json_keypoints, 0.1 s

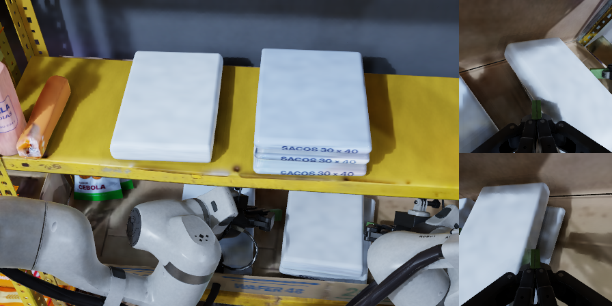R 588 -276 60, 68 35 -65, 17 -93 -33, 0. L 625 -79 53, 43 -77 -47, -63 -63 44, 0. Camera -125 -9 1078, 67 2 -74, 2 -100 -1
{"right": {"points": [506.8, -317.8, 137.5, 586.4, -266.0, 63.4, 589.8, -285.0, 56.6]}, "left": {"points": [572.8, 13.1, 110.2, 618.1, -85.4, 57.8, 631.0, -72.5, 48.7]}}

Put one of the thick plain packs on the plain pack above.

{"right": {"points": [512.4, -317.1, 138.9, 589.4, -263.0, 63.6, 593.1, -281.9, 56.7]}, "left": {"points": [570.0, 7.7, 111.5, 617.9, -88.6, 57.3, 630.2, -75.3, 48.4]}}
